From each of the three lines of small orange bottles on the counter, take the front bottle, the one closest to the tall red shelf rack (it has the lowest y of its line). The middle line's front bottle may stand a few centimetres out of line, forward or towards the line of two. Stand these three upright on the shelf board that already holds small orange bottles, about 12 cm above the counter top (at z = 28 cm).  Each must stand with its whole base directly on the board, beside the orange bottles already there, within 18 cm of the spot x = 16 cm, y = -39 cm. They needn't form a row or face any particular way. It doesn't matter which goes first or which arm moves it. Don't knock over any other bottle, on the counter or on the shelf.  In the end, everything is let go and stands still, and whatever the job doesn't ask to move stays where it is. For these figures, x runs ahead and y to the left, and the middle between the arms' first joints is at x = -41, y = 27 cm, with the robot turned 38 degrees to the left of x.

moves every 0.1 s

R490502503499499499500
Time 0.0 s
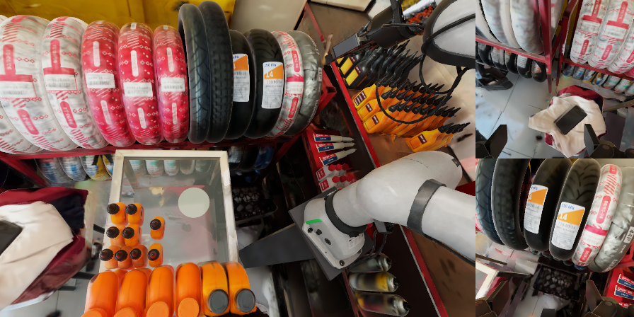C559 R585581378480590539586498550090e641533241 L345579251480589542588498547089e429534127

R480504505499498498500
R466507509498496498500
R455508513498495498500
R453507513497495499500
R450508514497493500500
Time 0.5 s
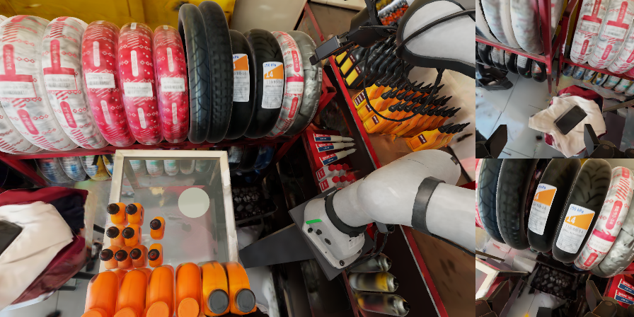C559 R575586381482591537583494555090e639527247 L345579251480589542588498547089e429534127

R449508514497492501500
R447508515498491501500
R457505511498493501500
R457506510498492501492
R455507510499491502492
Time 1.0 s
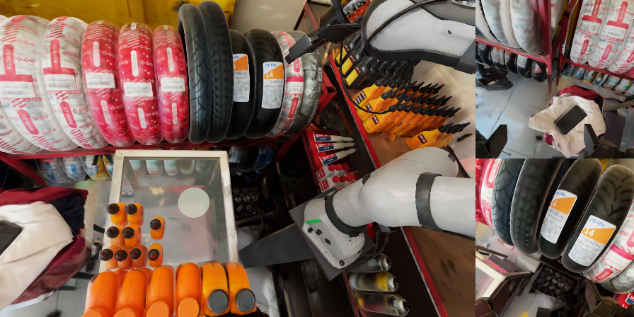C559 R560590384480592534577493563086e636518260 L345579251480589542588498547089e429534127

R450509510499489502493
R458507508499490502500
R457509508499489502496
R455510508499487502500
R450512508500486503500
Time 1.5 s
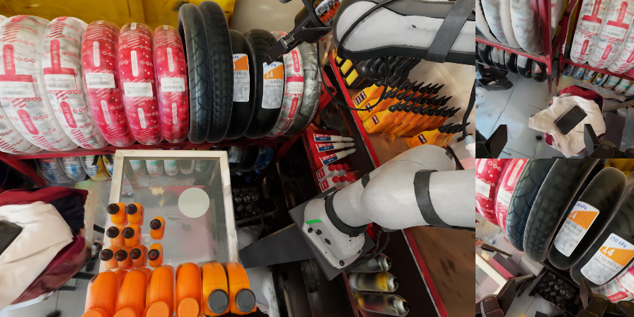C559 R546595386476592532568493573078e631512271 L345579251480589542588498547089e429534127

R459509507499489502500
R458511506499488503495
R456512506500486503495
R451514505500484504500
R460511504500488503500
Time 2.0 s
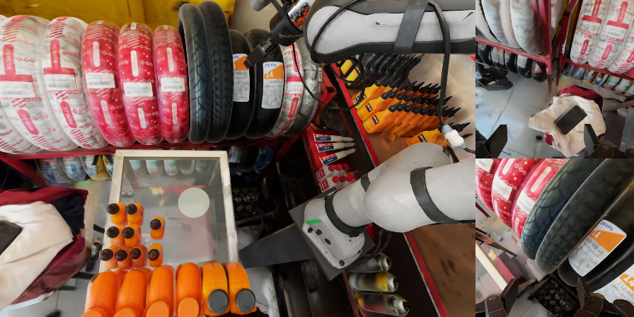C559 R532601387470591528556493583073e625508282 L345579251480589542588498547089e429534127

R459512504499488503500
R457512503500487503500
R453514502500484504500
R461511502500488504500
R461513501500487504492
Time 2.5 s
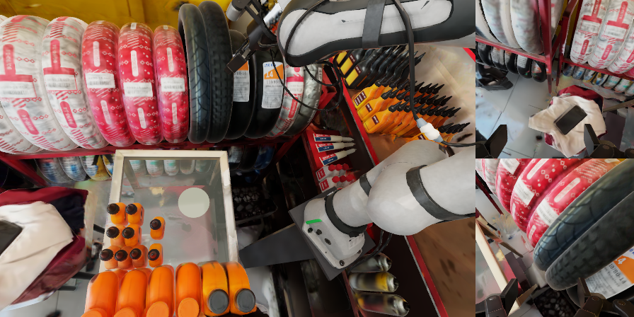C559 R518608386464591523542493591073e619507292 L345579251480589542588498547089e429534127

R459514499500487504492
R454515496500485504493
R462511497500488503500
R462513495500488503500
R461513493500487503500
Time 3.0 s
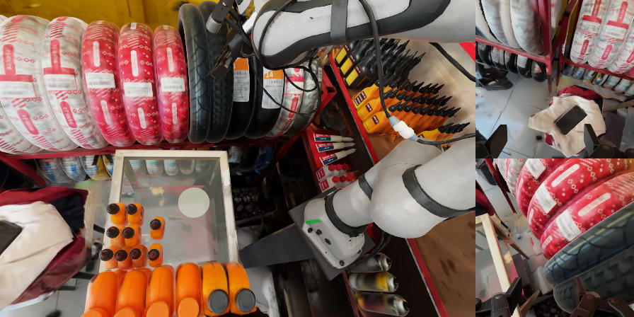C559 R506614382459590517526494596065e611507299 L345579251480589542588498547089e429534127

R457515489500486504500
R465511492500489503500
R465512489501489503492
R465513485501488504492
R462514480501486504493
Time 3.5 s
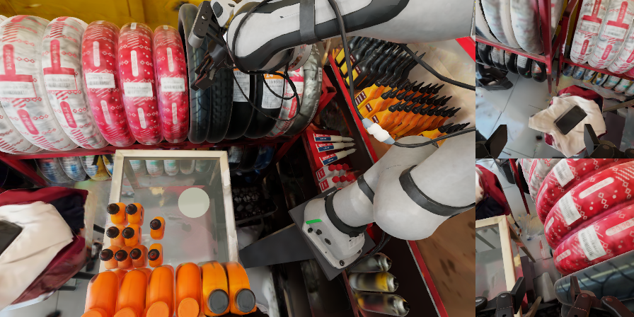C559 R494621375455589509510495599057e603508304 L345579251480589542588498547089e429534127

R469510484501489504500
R470510480501489504490
R470510476500488504490
R469511469500486505491
R474508476500490504500
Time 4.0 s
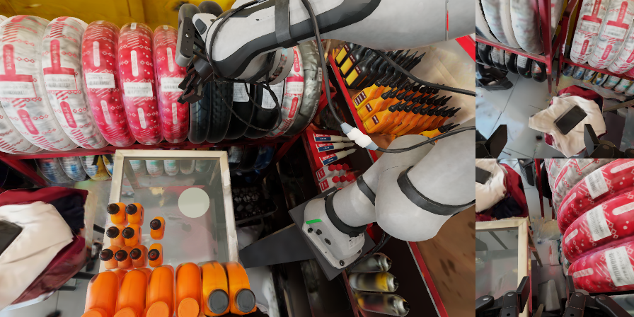C559 R485626365452587501494495600047e597509305 L345579251480589542588498547089e429534127

R478507473501490504500
R480506469501489505500
R481507462500487506500
R485505470501490505500
R491504467500490505500
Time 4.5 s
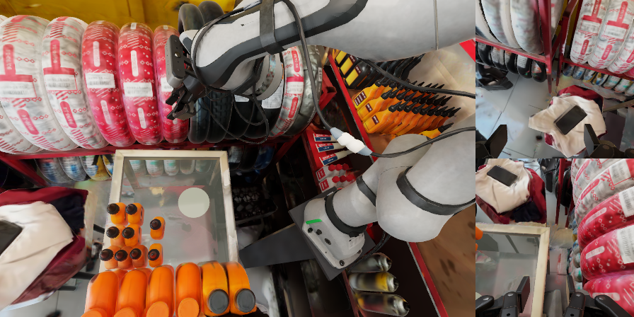C559 R479630352448585494480495598047e594510305 L345579251480589542588498547089e429534127

R496504463500490505500
R500504456500489505500
R502502464500491504500
R506500462500491505500
R510497460500490506500
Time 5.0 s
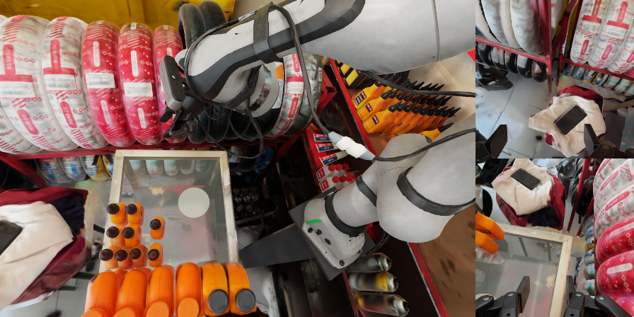C559 R478633339446583486468495595047e593510303 L345579251480589542588498547089e429534127

R513495455499489507500
R513492462499491506500
R516489460499491506500
R517487457498491506500
R520488451498489507500
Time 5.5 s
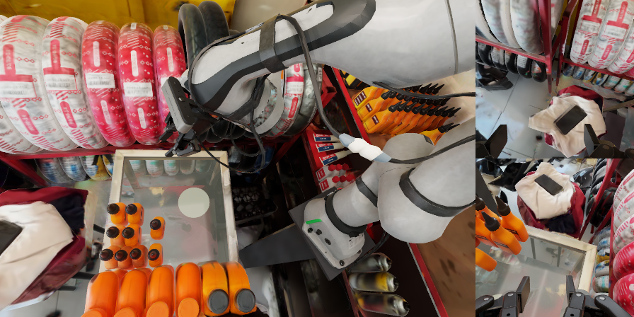C559 R481635325444580478457494590047e596509300 L345579251480589542588498547089e429534127

R518488460498491506500
R519488459498491507500
R520488458497491507500
R521489455497490508500
R521490454497490507500
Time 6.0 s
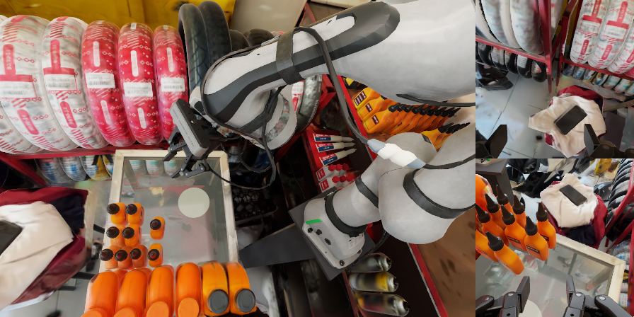C559 R486635310443576469446495584047e601508297 L345579251480589542588498547089e429534127

R520490458497491507500
R517489463498492507500
R513489474498495506500
R511490478498495505500
R509490480498496505500
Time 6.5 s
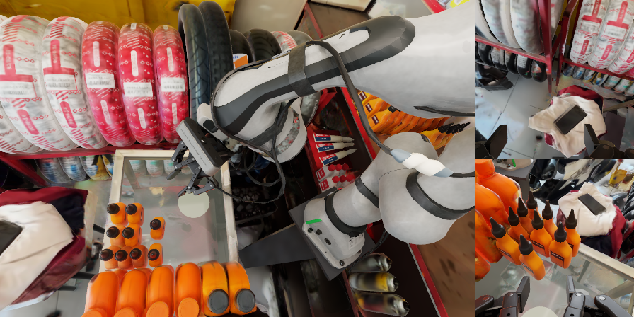C559 R490636299444573462439495579047e604507295 L345579251480589542588498547089e429534127

R507491481498496505500
R507491483499497505500
R506491484499497505500
R505492486499497505500
R504493487498497504500
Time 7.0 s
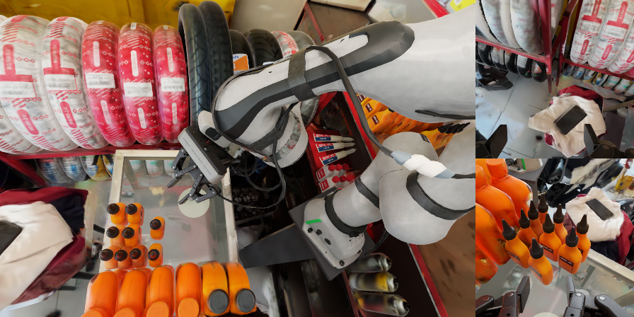C559 R491637295444572459436494576047e604507295 L345579251480589542588498547089e429534127

R502495487498497504500
R502495490499498504500
R501495492499499503500
R502495494
R501495495
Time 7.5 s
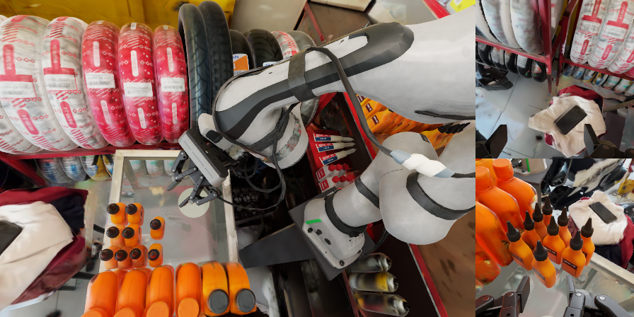C559 R492637293444571457434494575047e604507295 L345579251480589542588498547089e429534127

R501495495
R501495495
R502495496
R502495497
R502495499
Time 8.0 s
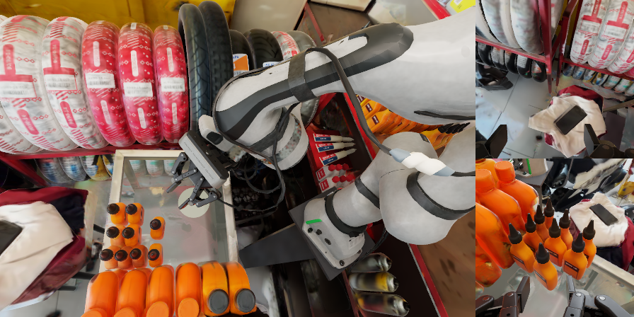C559 R491637292444570456434494575047e604507294 L345579251480589542588498547089e429534127

R502495500
R501495500
R501496500
R501498500
hold
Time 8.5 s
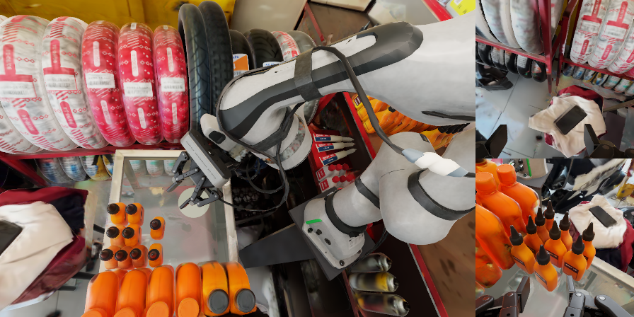C559 R492635292443569456434493575047e606507294 L345579251480589542588498547089e429534127

hold
hold
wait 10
R498503497
R497505494
R494510488
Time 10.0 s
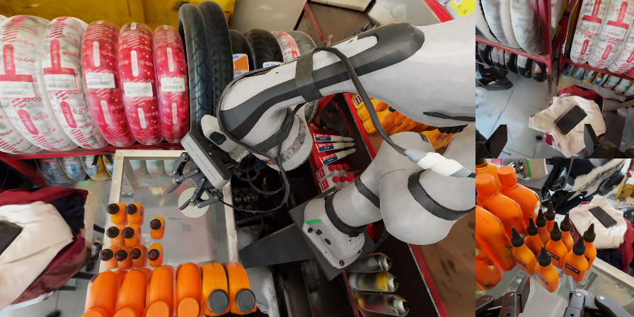C559 R492635291442569456435494576047e605507294 L345579251480589542588498547089e429534127

R491515483
R486522480
R482527480
R477530483503499499500
R475531485503500499500
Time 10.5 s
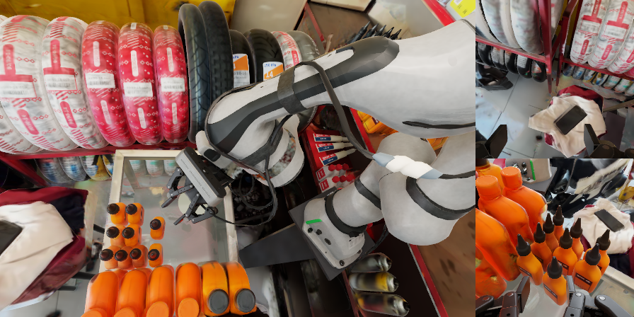C559 R489640283442568455435494576047e599508294 L345579251480589542588498547089e429534127

R475530489503500499500
R476528491503500499500
R479525493
R480522493
R483519494
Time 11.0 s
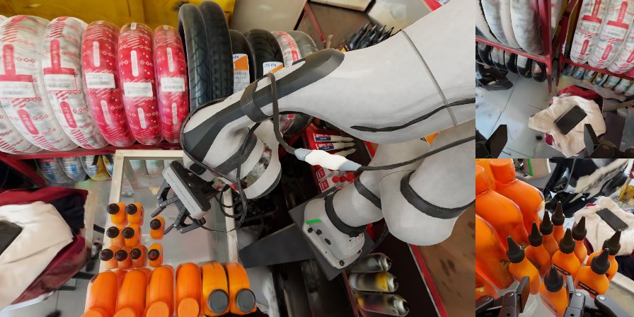C559 R483647279441568455435494576047e588511296 L345579251480589542588498547089e429534127

R485517495
R488514497
R490512498
R492509499
R493508500
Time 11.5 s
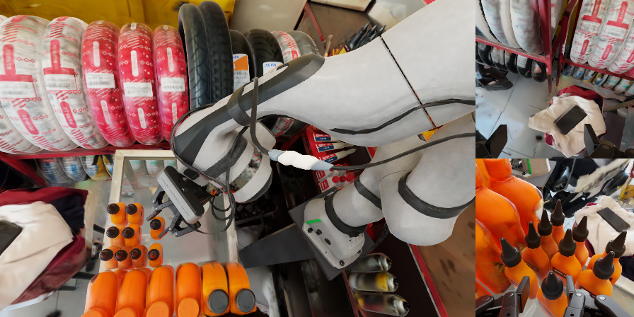C559 R481649277442568455435494576047e584513297 L345579251480589542588498547089e429534127

R494507500
R494507501
R495507501
R495507501
R495506500
R496505500
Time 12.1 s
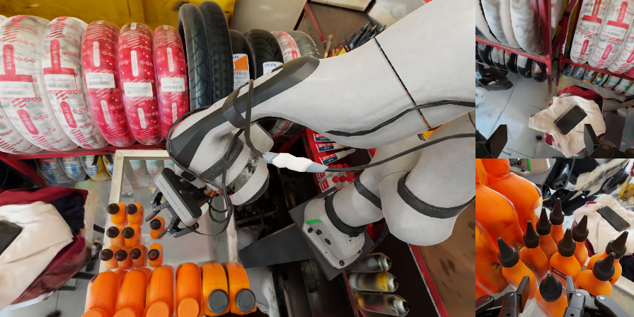C559 R480651277442569457435493575047e583513297 L345579251480589542588498547089e429534127

R497503501500500499460
R499501502500500500460
R500499502500500500460
R501498502500500500473
R501498502500500500475
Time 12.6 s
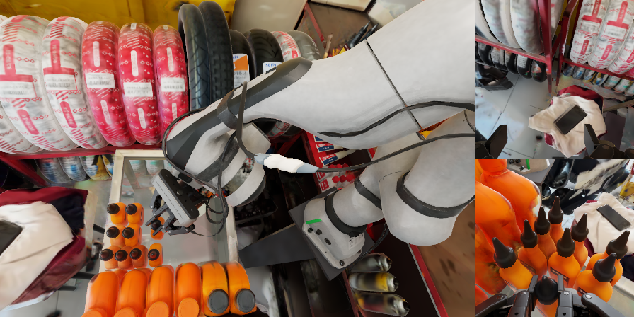C559 R479652277442569457435493575026e581514297 L345579251480589542588498547089e429534127

R501498501500500500475
R501498501500500500475
R502498500
R502498499
R502498499
R502498499
R502495500
R503492501
R505484504
R507476506
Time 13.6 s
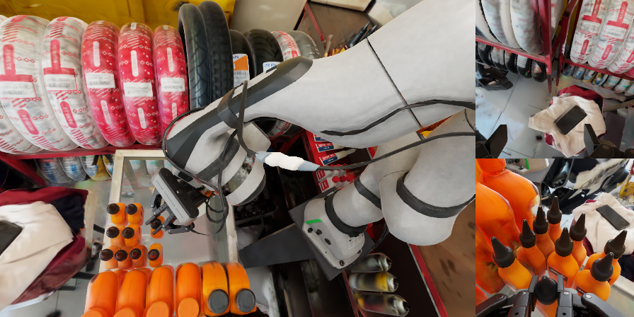C559 R479651278442570457435493575026e583513297 L345579251480589542588498547089e429534127

R511465509
R517457511
R522450513
R526446514
R523458508
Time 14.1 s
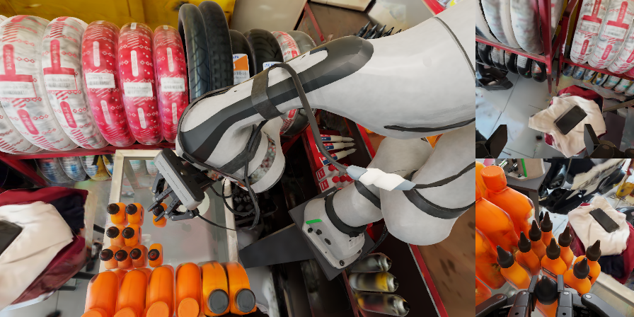C559 R481638284442570459435491576026e594509295 L345579251480589542588498547089e429534127

R519472502
R515486498497499500490
R511495496497498499490
R507498498
R502498500
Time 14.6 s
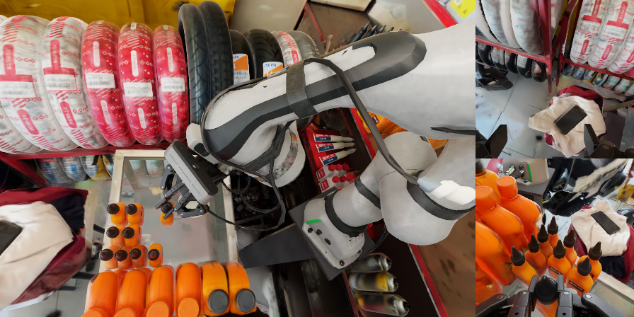C559 R486633283443570457434493575026e603508293 L345579251480589542588498547089e429534127

R499497501
R498496501
R498497500
R499497499
R499498499
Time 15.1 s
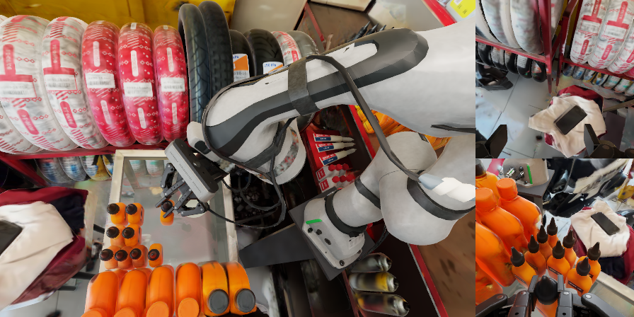C559 R486633284443569456434493575026e603507293 L345579251480589542588498547089e429534127

hold
hold
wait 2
R503496508500503500490
R506491518500506500490
R510485530501510499490
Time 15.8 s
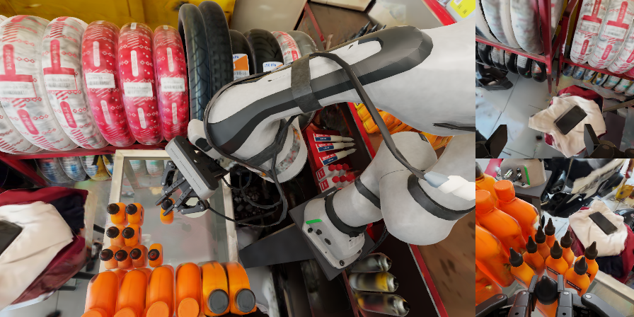C559 R486631286442569457437494577026e605507293 L345579251480589542588498547089e429534127

R515480539502513499490
R517478542502514500490
R519477543502515500490
R521477544502515500490
R521478546503516499490
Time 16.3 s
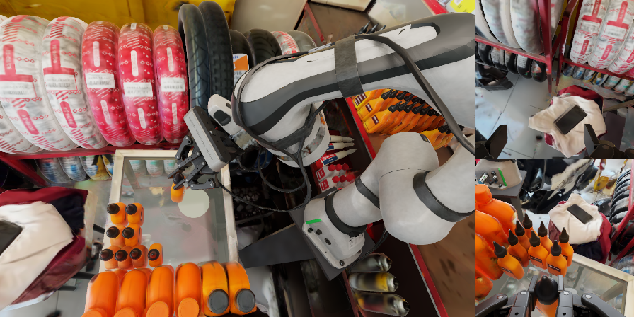C559 R491624300436570468451495587026e616507290 L345579251480589542588498547089e429534127

R517482537503513499490
R517482537502513499490
R518483539502514500490
R519481544502516500490
R516484538502513500490
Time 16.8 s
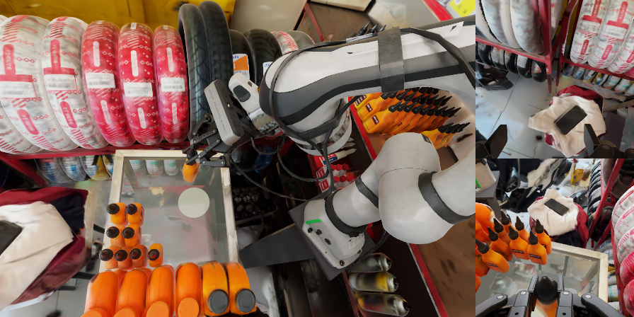C559 R497617313433571480466495594026e627508286 L345579251480589542588498547089e429534127

R517483538502514500490
R518482540502515500490
R520481545503517500490
R516484537503514501490
R517483538503515501490
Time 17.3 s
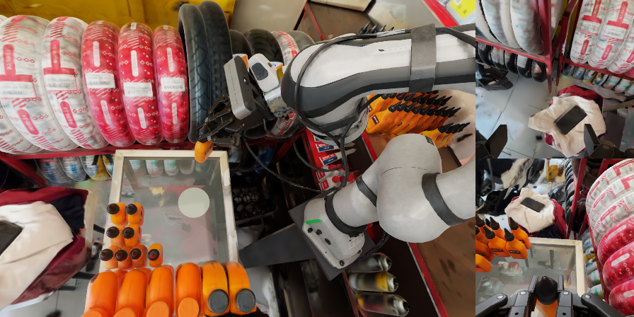C559 R503612326431572492483495598026e634510281 L345579251480589542588498547089e429534127

R518483540502516501490
R520482545502518501490
R516485535503513501490
R517485535503514501490
R519485537503516500490
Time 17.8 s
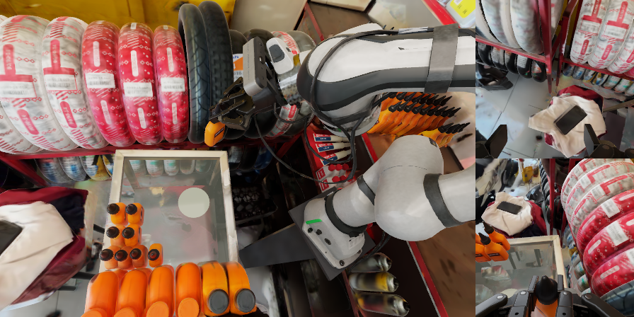C559 R509607339431572504502496600026e638512276 L345579251480589542588498547089e429534127

R521484541503518500490
R523482544504519500490
R525482545504520501490
R524483543504519501490
R526483542504520500490e489511465
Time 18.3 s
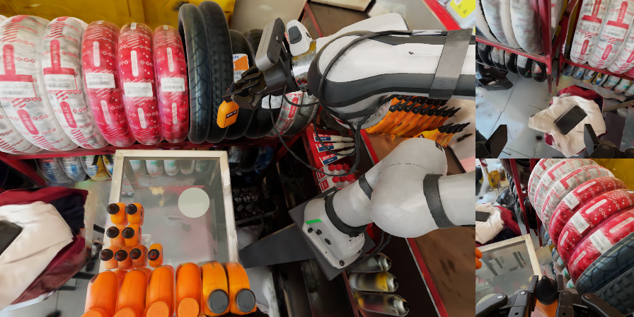C559 R517602353433572520525496597026e639515268 L345579251480589542588498547089e429534127

R527484543504520500490e485511464
R526484540504519500490
R528485539503519500490
R529485539503520500490
R526487534503518499490
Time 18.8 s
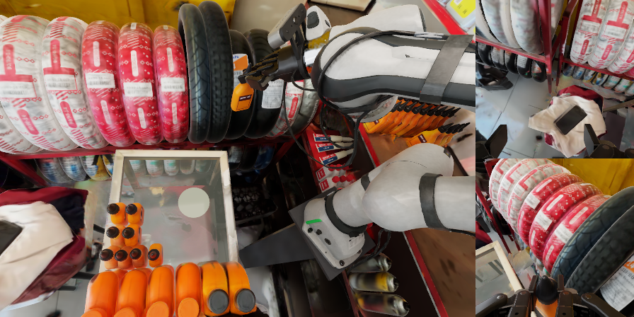C559 R527598367441572537548495587026e633518258 L345579251480589542588498547089e429534127

R529487534503519499490
R531488535503521499490
R528489531503518499490
R531489531503519499490
R533489531503521499490
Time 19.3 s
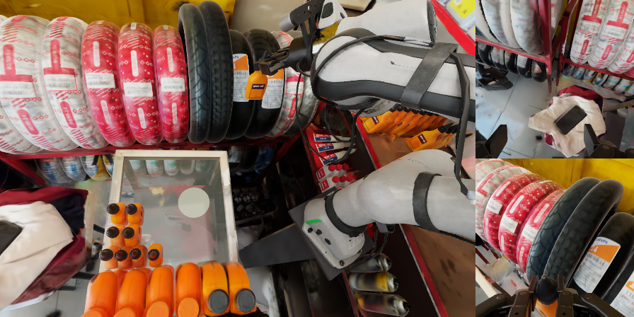C559 R537596378452572550568495573026e625521251 L345579251480589542588498547089e429534127

R529490526502518499490
R532491526503519499490
R535492526502520499490
R529493521502517498490e463516479
R533494521502518498490e458519478
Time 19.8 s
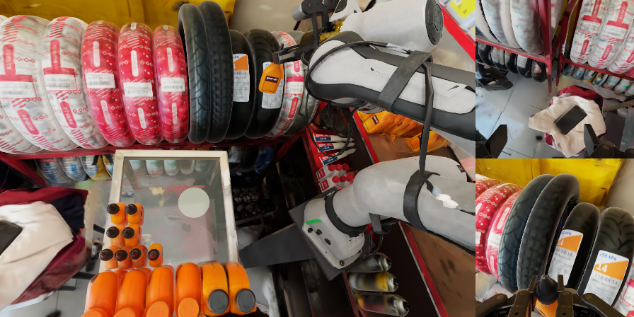C559 R549595387466572561584495553026e615525244 L345579251480589542588498547089e429534127

R536494522502520498490
R529493518502517498490
R533494518502518498490
R536495517501520498490
R529495514501516499490
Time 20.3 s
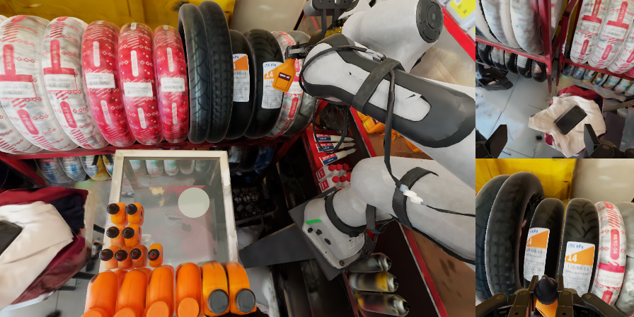C559 R562595394482572567595495531026e602530239 L345579251480589542588498547089e429534127

R533497514501518498490
R537498514501519498490
R531498511501516498490
R536499511501517497490e459525495
R539499510501519498490e456526497
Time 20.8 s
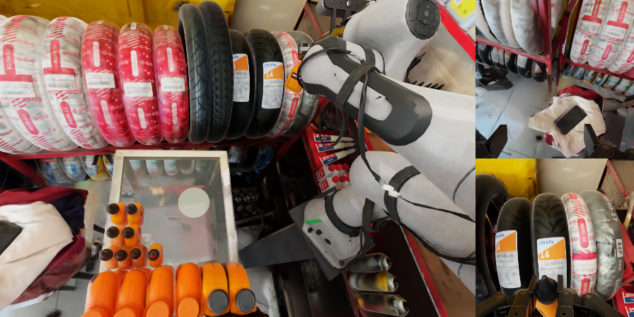C559 R576597397498573568600495508026e590535238 L345579251480589542588498547089e429534127

R534499508501517497490
R537499507501518497490
R539500506501519498490
R534500505501516498490
R538501503500517498490
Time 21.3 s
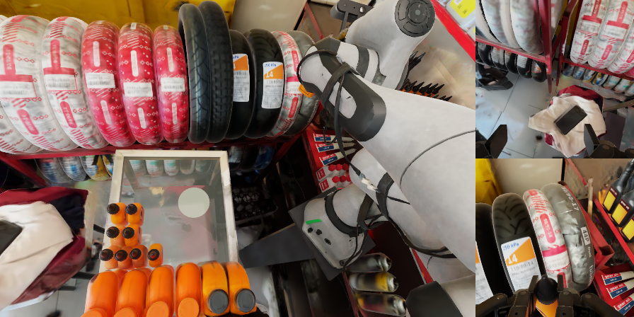C559 R591599399515574566599495484026e578542239 L345579251480589542588498547089e429534127

R540503502499519498490
R534502501499516498490
R536502500499518497490
R538503498499520498490e461525515
R529501499499516498490
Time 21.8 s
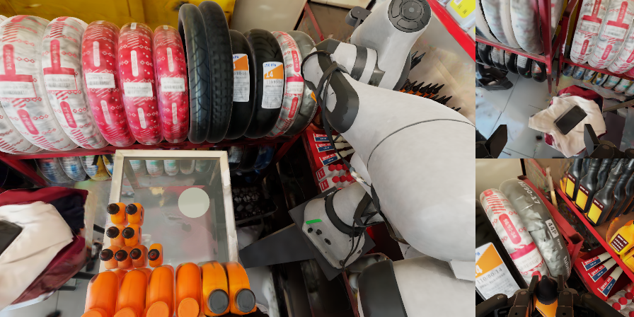C559 R606603397530576557591495460026e568546243 L345579251480589542588498547089e429534127

R530501498498517498490
R530501496498520499490
R530503494497523500490
R530503493496524500490
R528502492496524500490
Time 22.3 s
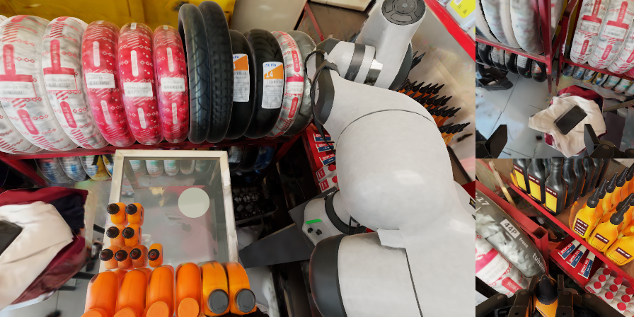C559 R620608392543579543575494434026e558552249 L345579251480589542588498547089e429534127

R527502491496524501490
R526501490497524501490
R526501489497524502490
R528501487498524501490
R530501485498524501490e474514537
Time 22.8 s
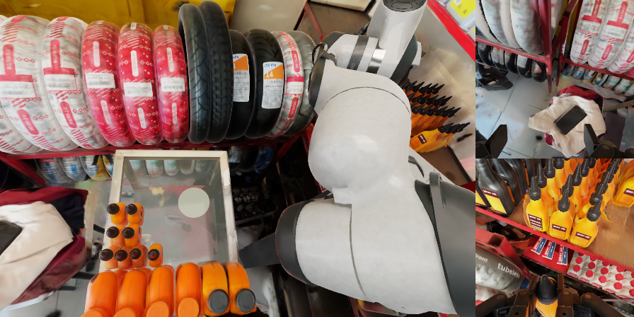C559 R633611383551583522548494412026e550556259 L345579251480589542588498547089e429534127

R521499492498516500490
R523497492499514499490
R525497491499513498490
R528497488499514497490
R533498486499513496490
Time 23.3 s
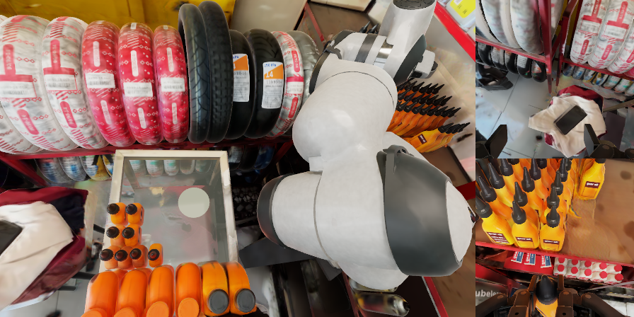C559 R644612376554583509525494403026e544558268 L345579251480589542588498547089e429534127

R538498485500512495490
R541498483500511494490
R532497488500507495490
R534496490500506494490
R536495491500505493490
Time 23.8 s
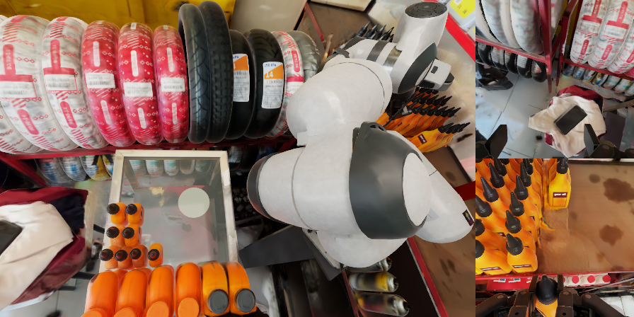C559 R658613368558582500508494401026e541560277 L345579251480589542588498547089e429534127

R541495489500505492490e490509532
R535495492499504493490e491510529
R537495491499503492490
R539494492499503492490
R543495491499503492490
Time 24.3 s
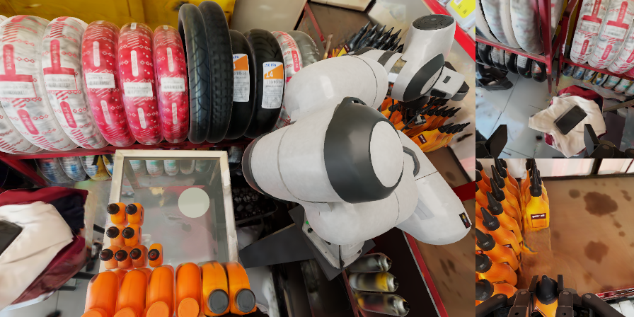C559 R671613361564577493496494400026e539561287 L345579251480589542588498547089e429534127

R535496494499501493490
R537497494499501494490
R538498495498500495490
R542500495498501495490
R532502500499499497490e506492542
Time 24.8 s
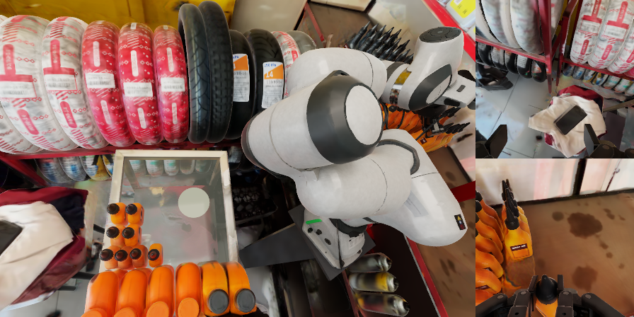C559 R686610353570570486486493401026e538562300 L345579251480589542588498547089e429534127

R531507504499499499490
R529511508500498501490
R529512510500498501490
R522512514501497503490
R516517518501496504490
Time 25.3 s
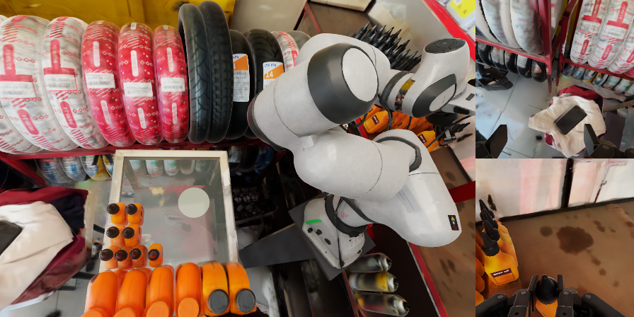C559 R696611347572566480480492402026e540560313 L345579251480589542588498547089e429534127

R510520522502495505490
R507521524502494504490
R505520524502494504490e513485520
R505518523502494504490e512488519
R504517522501494504490
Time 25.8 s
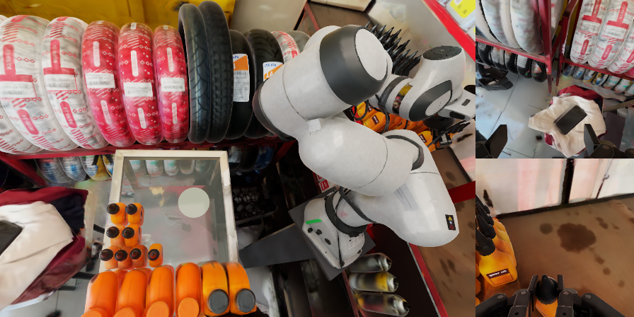C559 R699616347571567479479492403026e543558318 L345579251480589542588498547089e429534127

R504515522501494503490
R503516522502494503490
R502515522502494504490
R501513522502494504490
R501510522502494504490e509488509
